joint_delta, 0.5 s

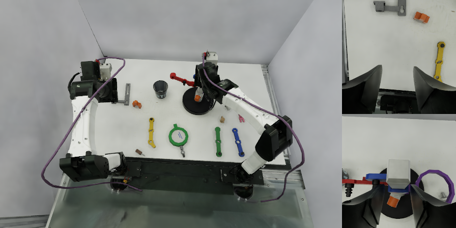R joints 37 96 84 -23 30 18, 419 -88 240, 87 2 -49, 3 -100 2, 43. L joints 9 70 79 -65 2 4, 267 348 251, 57 6 -82, 10 -100 0, 50. Camera -159 42 930, 47 3 -88, 6 -100 0

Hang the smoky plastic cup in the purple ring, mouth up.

R587452478474593553542 L500500500500500500501
